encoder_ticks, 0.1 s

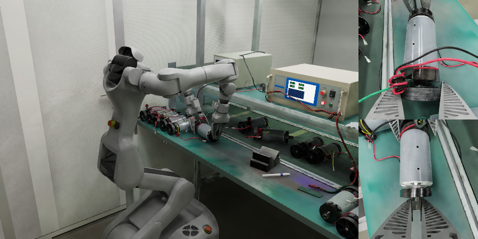R joints 31 -24 -117 -81 73 -53 33, 400 -44 59, 1 21 -98, 94 -33 -6, 21. L joints -8 40 99 -54 -26 -16 -63, 465 151 27, 4 -48 -87, -94 28 -20, 103. Base. Camera -919 -1244 815, 61 71 -34, 76 -65 0
2398,1773,715,1130,2879,1445,2427,21,1961,2509,3177,1439,1757,1865,1328,103,0,0,2048

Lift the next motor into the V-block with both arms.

2418,1748,713,1102,2875,1455,2439,8,1929,2547,3188,1334,1767,1945,1343,89,0,0,2048
